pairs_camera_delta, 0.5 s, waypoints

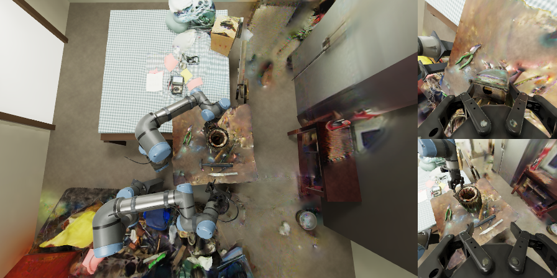R 76 270 937, 30 -42 86, 88 48 -7, 87. L 11 -116 1262, -30 36 88, 75 -49 46, 84. Camera 1391, 0 -15 -99

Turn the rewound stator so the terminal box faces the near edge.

R: position x=+0 y=+0 z=+0 rotation rx=+0.0 ry=+0.1 rz=-0.1 grip=+1 | L: position x=-9 y=+3 z=-1 rotation rx=-0.2 ry=-0.5 rz=-1.9 grip=-1
